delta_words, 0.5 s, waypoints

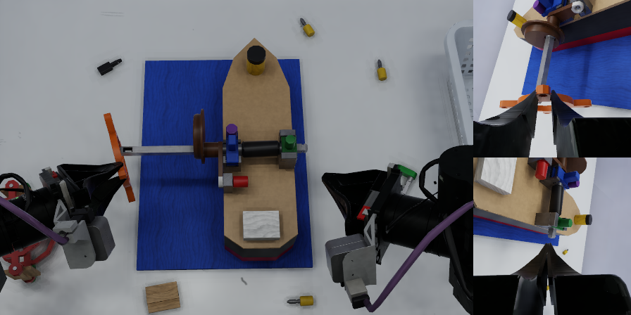R 123 711 249, -85 40 35, -17 -82 54, 0. L -145 720 263, 86 23 46, 20 68 -71, 14. Camera 860, 1 93 37, 100 -1 0

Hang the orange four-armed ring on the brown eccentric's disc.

R left 1 tipaway 0 L right 46 up 9 away 19 tipaway 1 cw 10 tipright 1 close 14
